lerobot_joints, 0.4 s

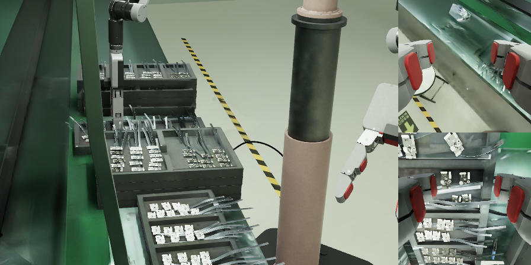R joints -110 47 -110 72 41 -41 -133, 200 -675 62, 4 -4 -100, -70 -72 0, 106. L joints -89 -93 109 -93 22 47 -29, 620 405 301, 75 0 -66, 0 -100 1, 105. Torso joints 353. Base. Camera 1570 669 890, -74 -52 -42, -58 82 0
{"right_j1.pos": -110.0, "right_j2.pos": 47.3, "right_j3.pos": -110.0, "right_j4.pos": 71.8, "right_j5.pos": 41.4, "right_j6.pos": -41.3, "right_j7.pos": -132.6, "right_grip.pos": 100, "left_j1.pos": -88.9, "left_j2.pos": -92.6, "left_j3.pos": 109.4, "left_j4.pos": -92.6, "left_j5.pos": 22.0, "left_j6.pos": 47.0, "left_j7.pos": -28.9, "left_grip.pos": 100, "t1.pos": 352.9, "forward.pos": 0.0, "left.pos": 0.0, "turn_left.pos": 0.0}

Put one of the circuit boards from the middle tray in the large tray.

{"right_j1.pos": -109.5, "right_j2.pos": 48.2, "right_j3.pos": -109.9, "right_j4.pos": 70.9, "right_j5.pos": 40.1, "right_j6.pos": -41.4, "right_j7.pos": -131.2, "right_grip.pos": 61, "left_j1.pos": -88.9, "left_j2.pos": -92.6, "left_j3.pos": 109.4, "left_j4.pos": -92.6, "left_j5.pos": 22.0, "left_j6.pos": 47.0, "left_j7.pos": -28.9, "left_grip.pos": 99, "t1.pos": 352.9, "forward.pos": -0.4, "left.pos": 0.0, "turn_left.pos": 0.0}
